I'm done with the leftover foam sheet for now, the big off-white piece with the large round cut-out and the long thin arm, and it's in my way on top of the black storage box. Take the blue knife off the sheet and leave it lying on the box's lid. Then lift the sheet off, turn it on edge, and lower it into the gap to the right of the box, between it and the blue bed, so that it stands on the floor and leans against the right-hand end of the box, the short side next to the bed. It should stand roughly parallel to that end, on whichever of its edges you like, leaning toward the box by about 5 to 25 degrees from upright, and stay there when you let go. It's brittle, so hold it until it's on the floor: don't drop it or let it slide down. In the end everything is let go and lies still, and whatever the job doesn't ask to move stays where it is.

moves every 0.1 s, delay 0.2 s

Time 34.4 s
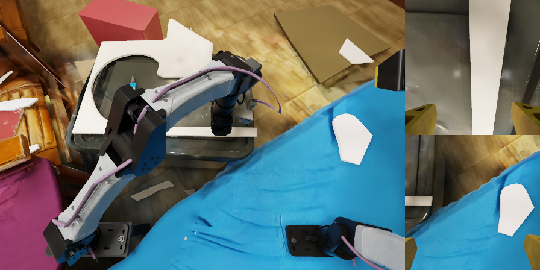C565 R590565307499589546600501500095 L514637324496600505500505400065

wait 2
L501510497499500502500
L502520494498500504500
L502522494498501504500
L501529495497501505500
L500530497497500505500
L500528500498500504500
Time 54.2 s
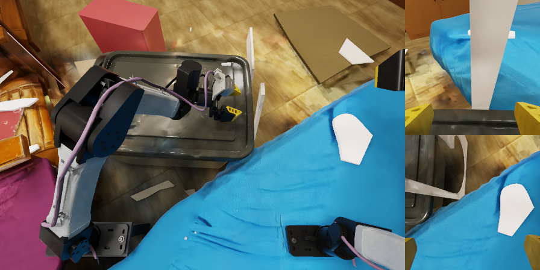C565 R590565307499589546600501500094 L531623334598517494494499400071

L501496501
hold
hold
hold
hold
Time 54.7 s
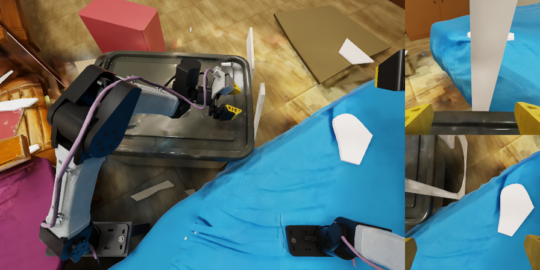C565 R590565307499589546600501500094 L531621334598516494494499400071

hold
hold
hold
hold
hold
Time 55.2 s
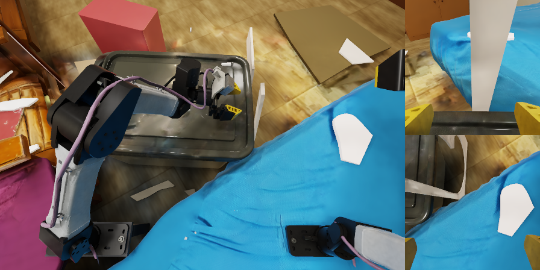C565 R590565307499589546600501500094 L531621334598516494494499400071

hold
hold
hold
hold
hold
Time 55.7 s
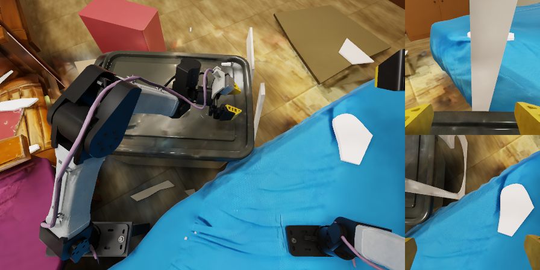C565 R590565307499589546600501500094 L531621334598516494494499400071

done
